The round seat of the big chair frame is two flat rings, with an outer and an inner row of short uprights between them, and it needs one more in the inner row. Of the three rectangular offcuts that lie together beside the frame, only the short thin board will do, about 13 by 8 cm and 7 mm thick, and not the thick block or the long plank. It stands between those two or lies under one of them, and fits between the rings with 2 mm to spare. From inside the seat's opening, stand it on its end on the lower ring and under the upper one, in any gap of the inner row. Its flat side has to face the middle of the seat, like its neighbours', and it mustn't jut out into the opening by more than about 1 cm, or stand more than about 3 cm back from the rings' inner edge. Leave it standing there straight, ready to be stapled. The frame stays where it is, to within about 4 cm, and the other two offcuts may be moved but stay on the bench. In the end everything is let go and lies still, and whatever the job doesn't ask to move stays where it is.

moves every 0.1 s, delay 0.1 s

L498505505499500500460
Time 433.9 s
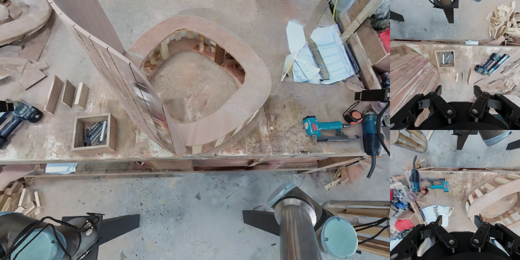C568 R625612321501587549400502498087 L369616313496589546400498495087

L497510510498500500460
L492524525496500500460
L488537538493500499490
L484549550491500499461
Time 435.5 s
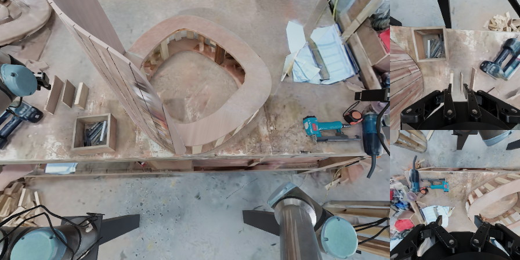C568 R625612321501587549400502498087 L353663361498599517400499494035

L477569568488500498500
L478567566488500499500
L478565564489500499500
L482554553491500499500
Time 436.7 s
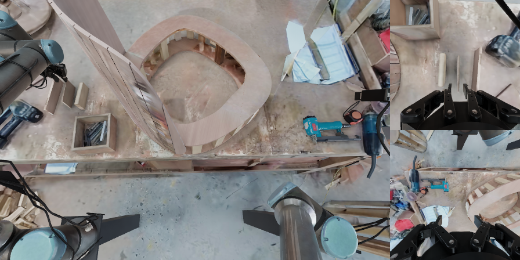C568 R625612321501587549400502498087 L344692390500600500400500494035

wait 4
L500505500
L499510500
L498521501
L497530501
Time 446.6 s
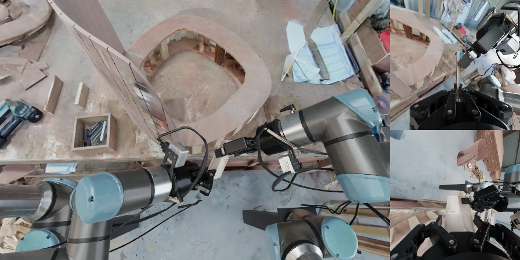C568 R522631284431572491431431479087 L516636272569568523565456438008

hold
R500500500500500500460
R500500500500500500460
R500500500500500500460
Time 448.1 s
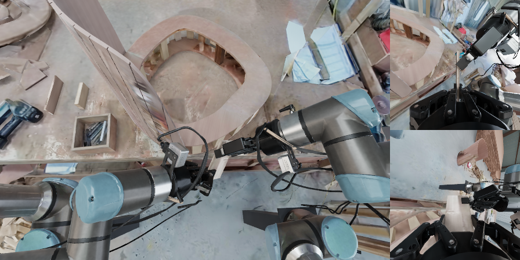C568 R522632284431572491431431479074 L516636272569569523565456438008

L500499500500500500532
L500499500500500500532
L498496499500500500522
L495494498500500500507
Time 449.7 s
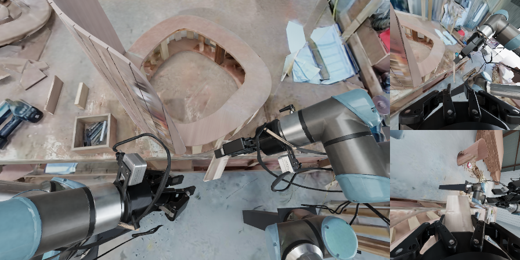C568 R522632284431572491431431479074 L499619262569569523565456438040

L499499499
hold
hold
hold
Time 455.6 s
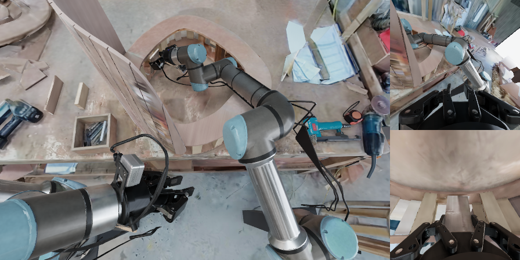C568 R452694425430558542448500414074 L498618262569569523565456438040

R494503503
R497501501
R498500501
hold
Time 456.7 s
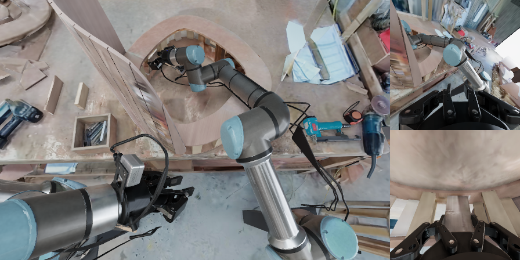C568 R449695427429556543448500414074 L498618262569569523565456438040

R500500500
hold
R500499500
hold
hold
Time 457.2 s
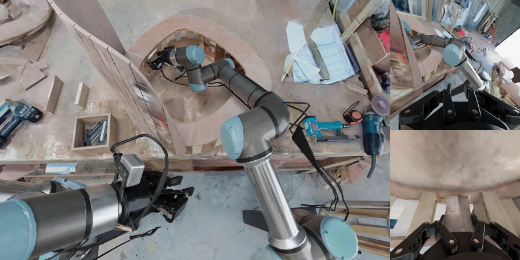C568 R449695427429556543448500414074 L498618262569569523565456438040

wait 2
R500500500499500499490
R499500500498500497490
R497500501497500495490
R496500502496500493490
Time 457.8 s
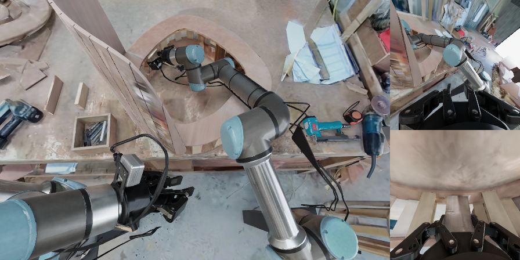C568 R449695427430557543448500414074 L498618262569569523565456438040

R494500503495500491490
R494501504494500490490
R494501504494500490490
R494501504494500490490
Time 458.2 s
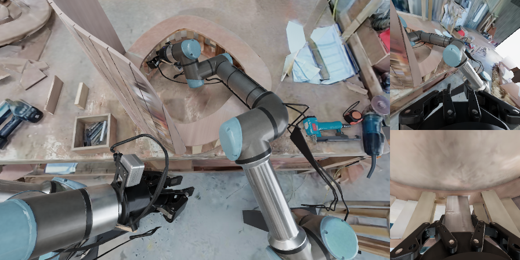C568 R448695428434563540448500414074 L498618262569569523565456438040

R495501503495500492490
R496501503497500493490
R498501502498500496490
R499501501
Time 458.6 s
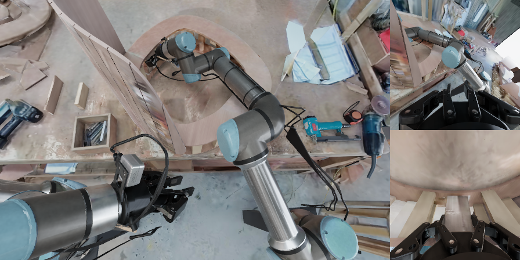C568 R446695428438569537448500414074 L498618262569569523565456438040

hold
hold
hold
hold
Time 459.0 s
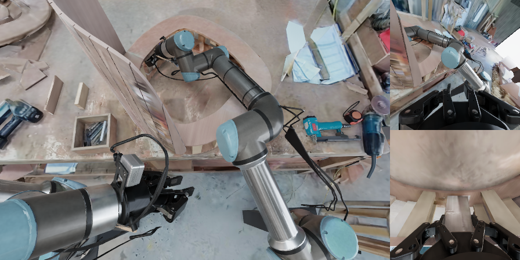C568 R446695428439571537448500414074 L498618262569569523565456438040

hold
R500501501500500500514
R500501501500500500514
R500501501500500500514
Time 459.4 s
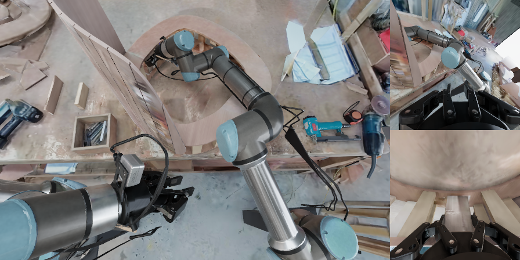C568 R446695429439570537448500414074 L498618262569569523565456438040

R500501500500500500514
R504499498500500500514
R507497496
R516492491
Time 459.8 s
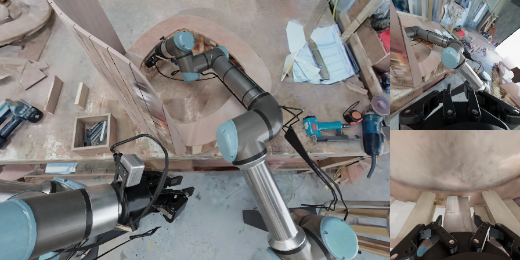C568 R446696428440571537448500414088 L498618262569569523565456438040

R524485487
R530476483
R534469480
R535461479
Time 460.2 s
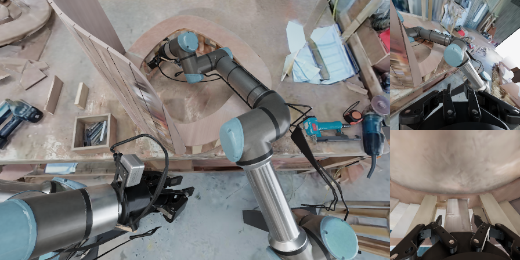C568 R450695426440571537448500414088 L498618262569569523565456438040

R535455479
R529459482
R524465486
R516475491
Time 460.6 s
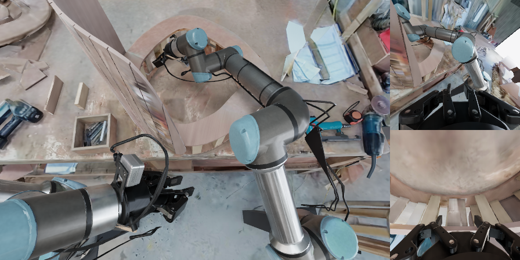C568 R458687422440571537448500414088 L498618262569569523565456438040

R509483494
R505488497
R502492498
R501494499
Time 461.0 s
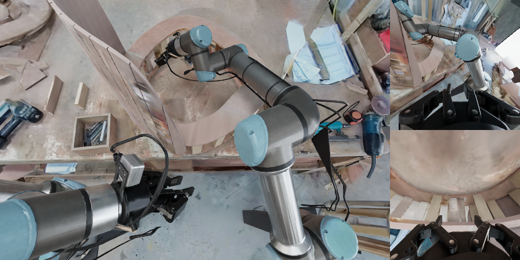C568 R462682419440571537448500414088 L498618262569569523565456438040

R501495499
R500495500
R500496500
R500498500
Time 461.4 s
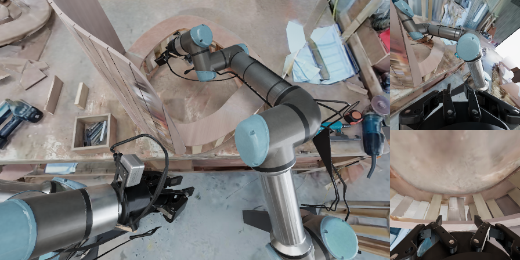C568 R462681419439571537448500414088 L498618262569569523565456438040

hold
hold
hold
hold
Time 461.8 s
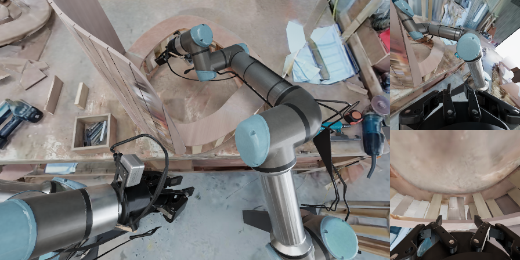C568 R462680419439570537448500414088 L498618262569569523565456438040

hold
hold
hold
hold
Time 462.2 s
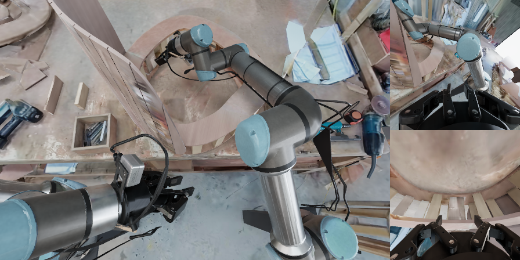C568 R462680419439570537448500414088 L498618262569569523565456438040

hold
hold
hold
hold
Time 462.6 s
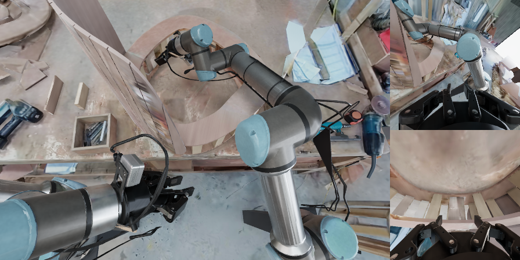C568 R462680419439570537448500414088 L498618262569569523565456438040

hold
hold
hold
hold
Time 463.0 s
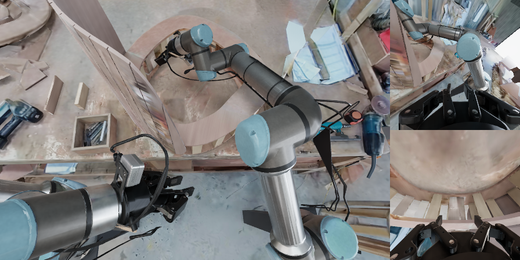C568 R462680419439570537448500414088 L498618262569569523565456438040

done
